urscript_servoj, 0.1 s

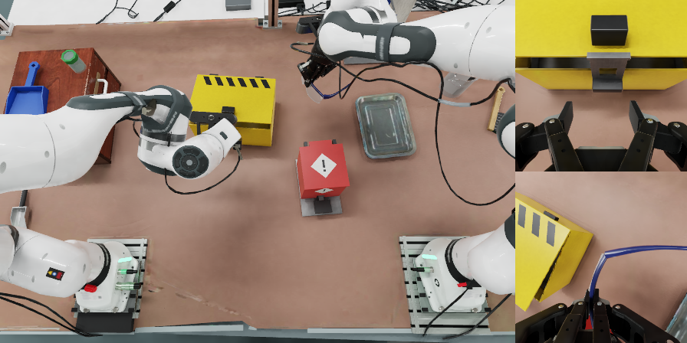R joints 20 24 14 -100 12 126 4, 534 -124 205, -10 25 -96, 34 -90 -27, 8. L joints -17 0 -32 -146 63 156 -100, 364 149 170, 54 -5 -84, -10 -99 -1, 66. Camera -39 5 1038, 32 4 -95, -1 -100 -5
servoj([0.3463, 0.4186, 0.2487, -1.7501, 0.2066, 2.2032, 0.0760]) # right
rq_move(233) # right
servoj([-0.3047, -0.0047, -0.5500, -2.5415, 1.0988, 2.7237, -1.7525]) # left
rq_move(64) # left

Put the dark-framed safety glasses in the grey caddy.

rq_move(255) # right
servoj([-0.3035, 0.0387, -0.5490, -2.5122, 1.1130, 2.7270, -1.7612]) # left
rq_move(65) # left
